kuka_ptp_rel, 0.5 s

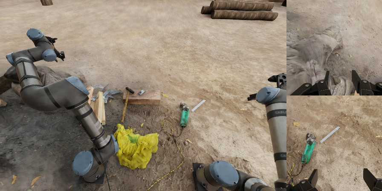R joints -110 -67 -107 -71 99 -18, 368 -621 552, 45 0 -89, 0 -100 -1, 88. L joints -47 -119 -56 -66 81 15, 714 814 538, 46 21 -86, 42 -91 0, 46. Camera -123 54 1096, 66 3 -75, 6 -100 2

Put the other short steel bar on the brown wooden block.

L: PTP_REL {A1 8.67, A2 2.50, A3 5.91, A4 -7.79, A5 1.70, A6 -3.06}
